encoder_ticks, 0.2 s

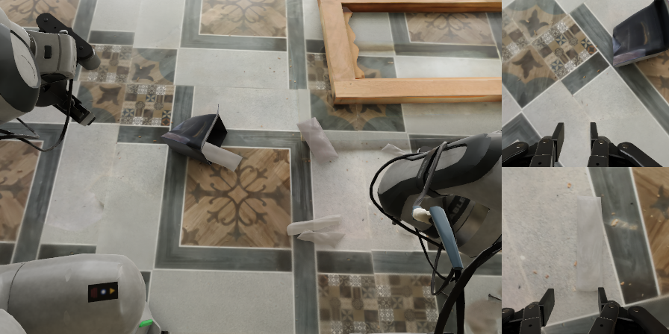R joints 4 0 -18 -169 7 168 -15, 311 -321 44, 0 2 -100, -11 -99 -2, 54. L joints 19 -28 6 -164 -11 143 62, 350 370 202, 18 -10 -98, -50 -87 0, 33. Camera 3 -2 862, 41 5 -91, 18 -98 3
2096,2050,1842,127,2124,3962,1876,54,2265,1734,2117,184,1921,3674,2758,33

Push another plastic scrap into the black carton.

2058,2136,1895,157,2253,4021,1763,54,2265,1734,2117,184,1921,3674,2758,32
